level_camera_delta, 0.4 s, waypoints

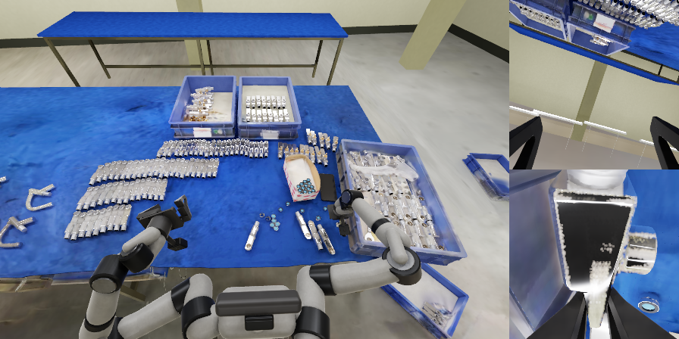R 433 953 496, 35 92 20, -94 35 4, 15. L -249 585 341, -4 38 93, -93 32 -17, 89. Camera 1013, 1 77 63, 100 -2 0

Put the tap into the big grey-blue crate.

R500397505496516486485
